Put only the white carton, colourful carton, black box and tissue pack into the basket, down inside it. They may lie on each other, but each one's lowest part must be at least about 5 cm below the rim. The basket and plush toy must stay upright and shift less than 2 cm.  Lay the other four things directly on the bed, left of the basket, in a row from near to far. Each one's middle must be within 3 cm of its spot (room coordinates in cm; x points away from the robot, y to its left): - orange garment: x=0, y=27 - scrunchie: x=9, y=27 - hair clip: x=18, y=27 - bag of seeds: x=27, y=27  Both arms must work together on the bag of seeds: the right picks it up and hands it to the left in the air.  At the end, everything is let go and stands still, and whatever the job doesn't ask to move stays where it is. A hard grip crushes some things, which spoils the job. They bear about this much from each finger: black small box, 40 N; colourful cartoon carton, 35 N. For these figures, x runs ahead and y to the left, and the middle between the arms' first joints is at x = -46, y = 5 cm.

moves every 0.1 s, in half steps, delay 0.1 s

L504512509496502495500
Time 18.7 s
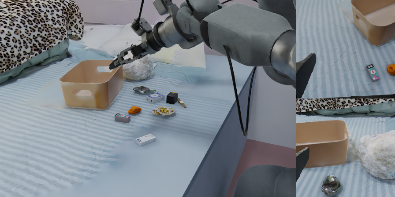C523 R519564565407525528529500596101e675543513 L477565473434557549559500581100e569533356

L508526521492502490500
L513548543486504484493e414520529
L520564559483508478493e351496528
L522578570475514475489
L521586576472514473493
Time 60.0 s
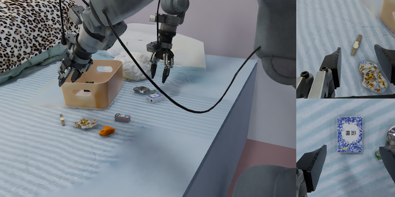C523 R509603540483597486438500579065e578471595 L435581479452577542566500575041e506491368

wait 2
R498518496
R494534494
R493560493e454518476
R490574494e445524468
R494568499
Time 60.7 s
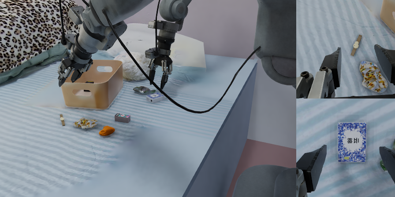C523 R507610537482597485438501578065e573473593 L435581479452577542566500575041e506491368

R496556502
R496532500
R499518502e476494482
R499506502500502500460e481486486
R497502508503500499460
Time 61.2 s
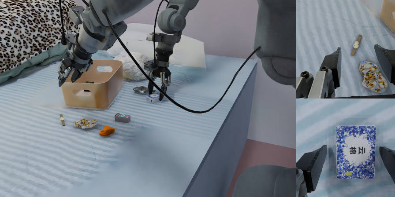C523 R507620536483597485438501578060e566477588 L435581479452577542566500575041e506491368

R497500505502500501460
R498500503500500500464
R501500503500500500465
R500500504500502500465
hold
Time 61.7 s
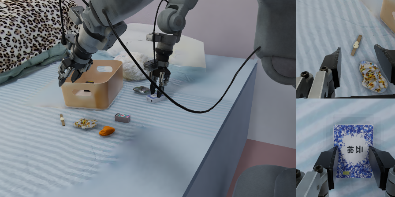C523 R506620537483597486438501578036e565476587 L435581479452577542566500575041e506491368

hold
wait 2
R500486500
R500472500
R490438501500506500490
R482414503500512500490e511434502
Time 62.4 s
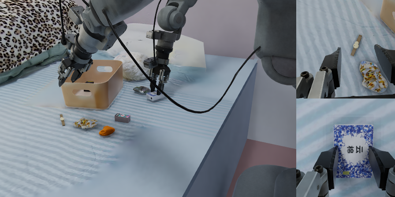C523 R507616538483598486440501580036e567473588 L435581479452577542566500575041e506491368

R455394512501522503490e509422496
R443390523502528501490
R425396529502530501490
R411402534501532503490
R395420543501534503490e473454467
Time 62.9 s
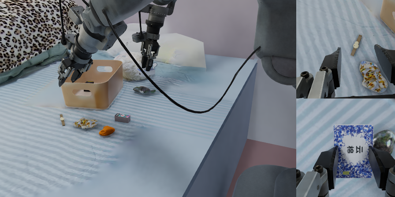C523 R495592543481598491460501592036e568459587 L435581479452577542566500575041e506491368

R384434546501534503490e457460455
R378460556503534502490
R377480562503534502490
R387518552502534501490
R400546546501532503490e432558446
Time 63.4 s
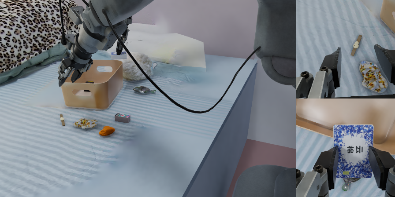C523 R467581554479598497490501599036e558457578 L435581479452577542566500575041e506491368

R432590533502532501490e441580451
R454614528503534499490
R484628511501524498490
R492624502500514500490
R500598500500506500490
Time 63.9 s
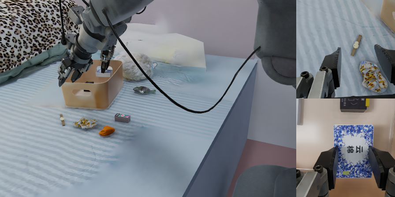C523 R453604560478597503515500599036e546476567 L435581479452577542566500575041e506491368

R503574499e497566486
R499544502e500546493
R499532494
R499516494
R500506493
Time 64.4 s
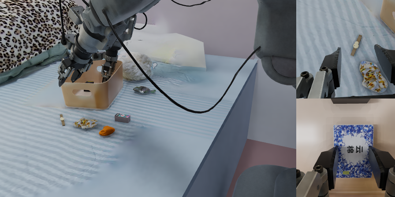C523 R454618561478597504517500599036e545489564 L435581479452577542566500575041e506491368

R499500494
R499500494
R499500494
R499500494
R498500496
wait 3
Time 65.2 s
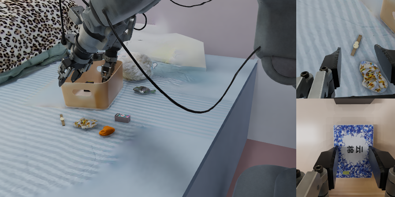C523 R453619561478597504517500599036e545490564 L435581479452577542566500575041e506491368

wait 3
R500500500500500500516
R500500500500500500516
R500500500500500500514
R500498500
R500484500
R500468500
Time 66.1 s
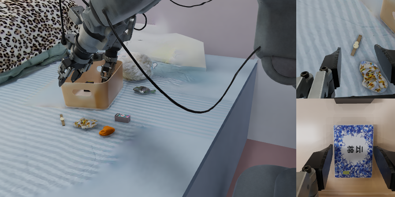C523 R453619560478597504516500599051e545489564 L435581479452577542566500575041e506491368

R499432502
R501404503
R504380482500502500500
R512374462
R525398421499502502500e527436529
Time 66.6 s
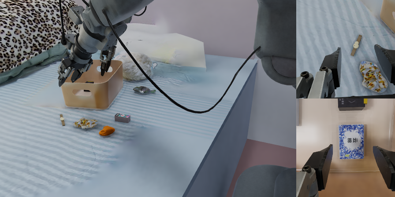C523 R454598559479598504518500598051e547475569 L435581479452577542566500575041e506491368

R537424398499504502500e525460525
R550464366496502500500
R549482364498502499500
R555496367501502498500e493532496
R554498364500502500500e492556497
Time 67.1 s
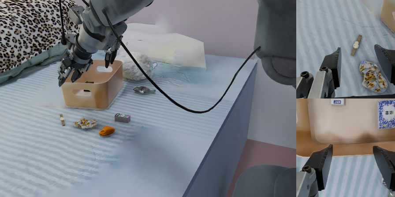C523 R463585534478597506524499597051e549467571 L435581479452577542566500575041e506491368

R556504356494504499495
R556506361497504498495
R551518369498504499495e474574465
R550534378e480602464
R544564403495504497500
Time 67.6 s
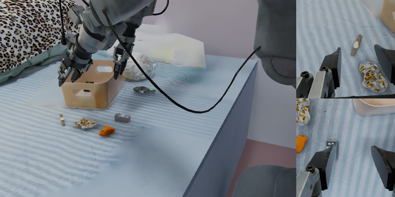C523 R475587502478597507528499596046e545480565 L435581479452577542566500575041e506491368

R529580434498504499500
R514574478e509590482
R509558496e519586495
R507530500497504498500
R502510504
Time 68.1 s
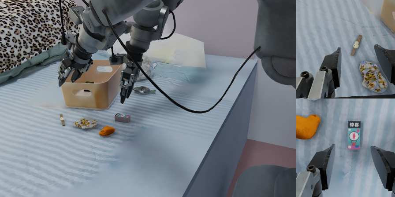C523 R480602490478597507530500596046e544500559 L435581479452577542566500575041e506491368

R497500505
R500500504
hold
hold
hold
hold
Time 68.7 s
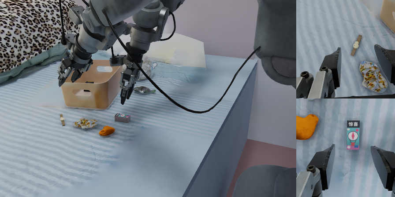C523 R480603490479597506530500595046e545502559 L435581479452577542566500575041e506491368

hold
R498518503500502500500
R494534506
R492560509501504498500
R489574510e514560481
R492568509e518562483
R495554504
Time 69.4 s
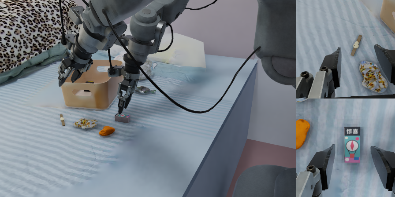C523 R478614492478597507532500595046e546508556 L435581479452577542566500575041e506491368

R493528500
R497514501
R500508500500500500493e507516497
R501504498500500500493e507516497
R503502499500500500486
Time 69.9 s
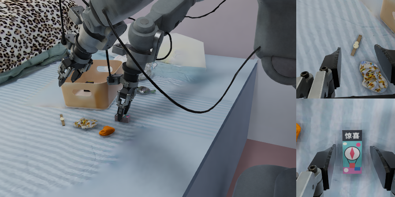C523 R477620492479597507532500595042e547514555 L435581479452577542566500575041e506491368

R499500502500500500486
R500502500501500498486
R501502498501500498486
R500500500500500500486
R501500498500500500487
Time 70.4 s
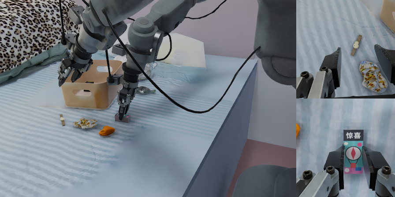C523 R477620493479597507533500595022e548515554 L435581479452577542566500575041e506491368

R501500498500500500488
R500500500500500500493
R500500500500500500493
R500500500500500500493
hold
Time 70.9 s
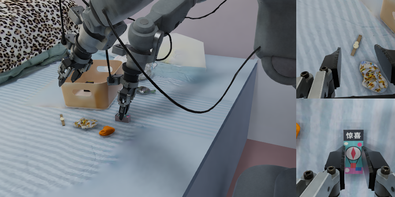C523 R477620493479597507533500595021e548514555 L435581479452577542566500575041e506491368

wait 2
R503486499
R506472499
R502436504
R497412512
R483390532e507460542
R476382546e510452549
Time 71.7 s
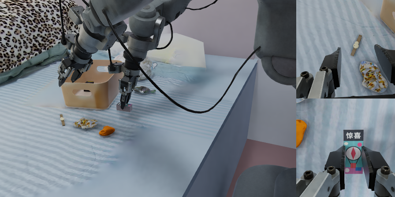C523 R478607494480598507533500594021e548509559 L435581479452577542566500575041e506491368

R462388566
R452396574
R440420592501504503490
R432436602
R426464612
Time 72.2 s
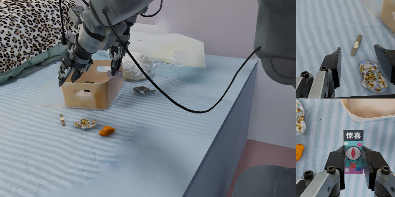C523 R468584512479598507532500595021e550498569 L435581479452577542566500575041e506491368

R422480614
R428518608
R432544602
R455586573
R469614549501506498490e481532462
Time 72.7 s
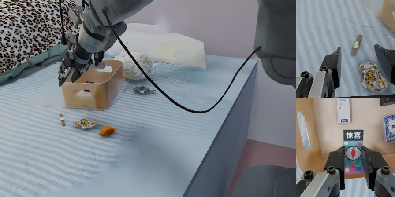C523 R450586536478597507533501594021e550496569 L435581479452577542566500575041e506491368

R489628526e481540455
R495622520
R500598512
R500574507
R497544508
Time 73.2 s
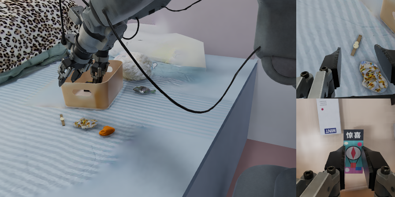C523 R447614540479597507534500594021e547506560 L435581479452577542566500575041e506491368

R500530507
R499514506
R499504502e494492494
Re495490497
hold
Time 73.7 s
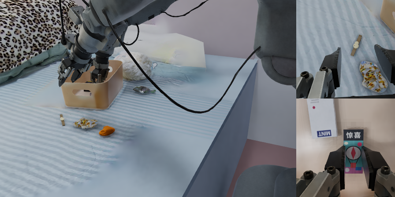C523 R447619541479597508535500594021e546508557 L435581479452577542566500575041e506491368

hold
hold
R498498499500500500516
R498498499500500500516
R499498502500500500513
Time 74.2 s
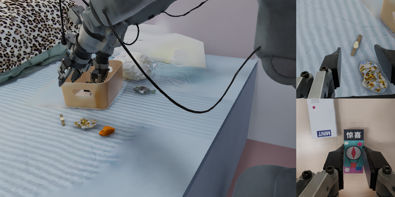C523 R447619541479597508535500594027e545507557 L435581479452577542566500575041e506491368

hold
R502482501
R506468499e499470521
R509430496e507450542
R514404497
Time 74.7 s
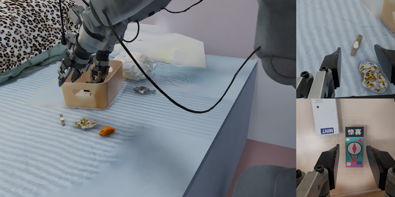C523 R448614540480598508536500593035e546503560 L435581479452577542566500575041e506491368

R522380490501496506500
R533370485499492509500
R562382491500488512500
R585398496502488513500
R614444502503488511500
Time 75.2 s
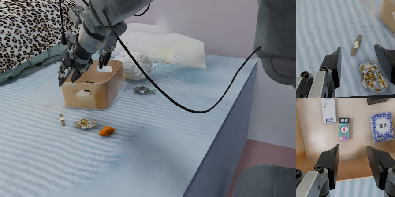C523 R458586542474596509533500595035e557489578 L435581479452577542566500575041e506491368

R627474504503486511500
R637516514503488511505
R636536516503488511505
R633564517502488508505
R624576516500488507500
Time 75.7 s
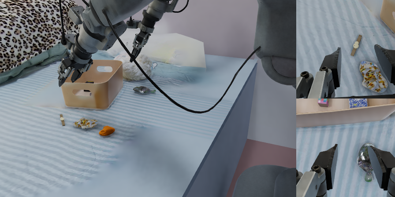C523 R487585548461592510524500597040e584487597 L435581479452577542566500575041e506491368

R612584517500490507500e605540525
R600584517500492507500e594540516
R576566510
R554546508500498500500
R521518501
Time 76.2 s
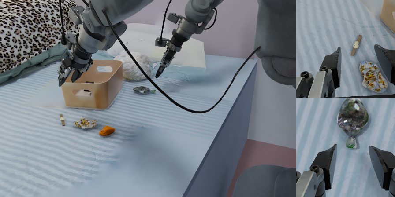C523 R509602554454589508517500599041e605493603 L435581479452577542566500575041e506491368

R513510498
hold
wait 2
R494516501
R487532502499502502500
R479554508
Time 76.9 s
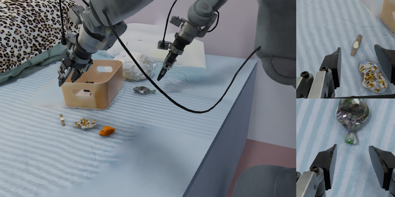C523 R510606554454588508517500599041e605495602 L435581479452577542566500575041e506491368

R473568509501504498500
R475562513
R479548511
R488530509e495522492
R494516506e502516497
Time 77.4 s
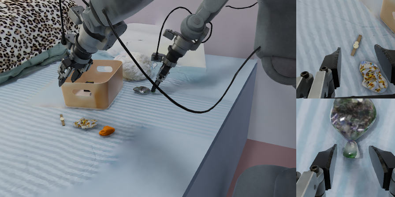C523 R504618555454588509519500598041e598501599 L435581479452577542566500575041e506491368

R499506502498500499460
R497502501500500500460
R499500502500500500471
R499500502500500500483
R499500502500500500484
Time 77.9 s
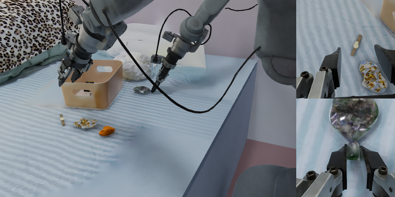C523 R504620555454589508519500598017e599503599 L435581479452577542566500575041e506491368

R498500503500500500484
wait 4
R500482500 L515494507500518500506
R500466500 L528488515497538501506
R497428498501484503490 L532486513496548500510
R498402496500468504490 L535484515496552500507
R492384490499454506490 L534484514494552499511
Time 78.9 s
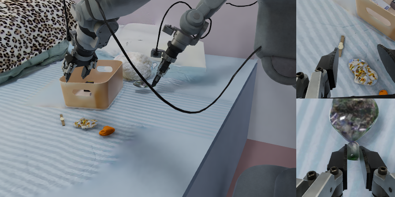C523 R504611555454588505510500599017e601498601 L442579483466578553585501553050e507488367

R488382478498444503490e553438517 L535482515494554499508
R473394457498442503490e516450508 L532480517496554500511
R457406440499444506490 L533482518496554500507
R446440420499442506490 L532484520494554501510
R443466410499442506490 L534482521494556501508
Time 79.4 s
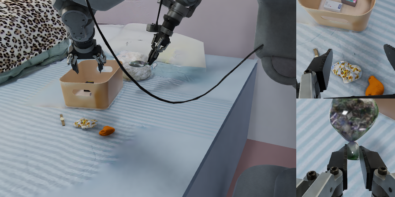C523 R498586543455587478460502592017e605484603 L454575487497580559600501504064e503484371

R443490406500442504490e389470474 L532482520496556500511
R440496406500442504490e379470463 L531482519496554500508
R442502412501442503490 L532484520496554500510
R440502418500446504490 L534484521496554500507
R451502439500460504490 L528486520494550501500
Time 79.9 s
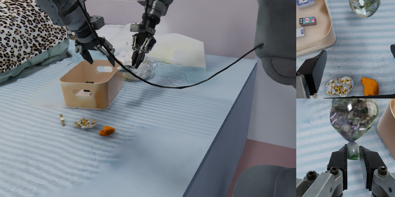C523 R486583517470584455418502557017e579479596 L465570492527582550589499454079e495480383

R464502459501474503490 L524486518494546501500
R481502486502488501490 L513492510497526501500
R490500496 L499498506499506502500
L497502498
hold
